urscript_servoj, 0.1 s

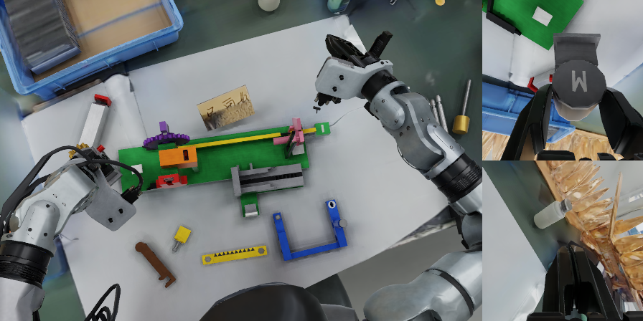R joints -42 -72 28 -5 20 17 12, 407 -225 169, 90 23 -36, 43 -49 76, 0. L joints -117 74 -114 5 14 -25 -51, 336 204 107, 34 7 -94, -41 91 -8, 40. Camera 155 4 824, 17 -5 -98, -30 -95 0
servoj([-0.7328, -1.2650, 0.4812, -0.0851, 0.3576, 0.3029, 0.2102]) # right
rq_move(255) # right
servoj([-2.0434, 1.2941, -1.9976, 0.0793, 0.2396, -0.4351, -0.8878]) # left
rq_move(131) # left

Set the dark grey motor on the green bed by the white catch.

servoj([-2.0581, 1.3127, -1.9851, 0.0149, 0.3445, -0.4739, -0.8061]) # left
rq_move(255) # left
